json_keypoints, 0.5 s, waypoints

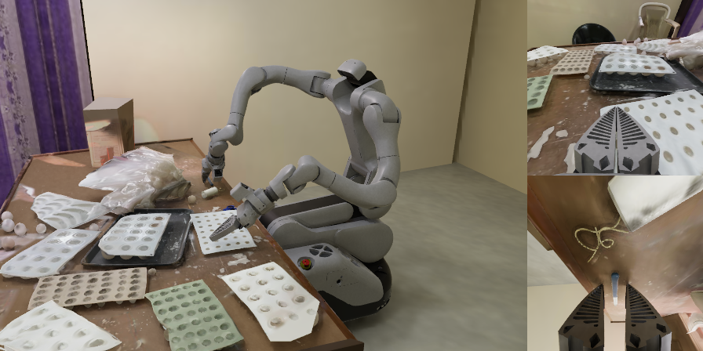R 492 -423 18, -2 -67 -75, 100 -4 0, 49. L 635 223 53, 76 -21 -62, -26 -97 0, 0. Camera 958 1629 802, -32 -88 -34, -94 34 0
{"right": {"points": [495.0, -342.9, 107.6, 457.7, -421.5, 18.0, 526.7, -424.2, 18.3]}, "left": {"points": [544.3, 248.0, 127.5, 632.9, 213.8, 53.5, 638.1, 233.1, 53.4]}}

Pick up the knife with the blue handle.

{"right": {"points": [496.1, -342.4, 108.4, 458.9, -421.2, 18.8, 528.6, -423.9, 19.4]}, "left": {"points": [544.3, 248.2, 127.5, 632.8, 214.0, 53.3, 638.0, 233.3, 53.3]}}
